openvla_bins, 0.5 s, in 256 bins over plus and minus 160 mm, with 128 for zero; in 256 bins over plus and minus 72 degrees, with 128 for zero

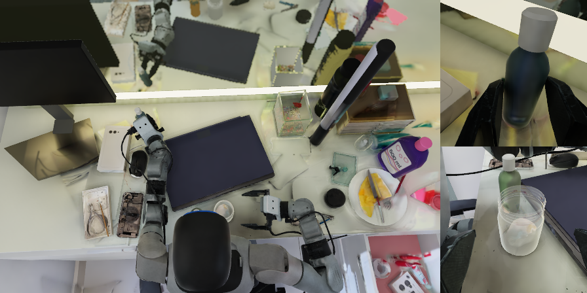R 73 189 932, -95 6 31, 6 -93 37, 82. L -268 -95 1087, -46 -69 55, 85 -52 6, 32. Camera 1036, -1 -36 -93

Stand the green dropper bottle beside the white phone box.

128 128 128 128 128 128 254 128 128 129 129 127 129 0
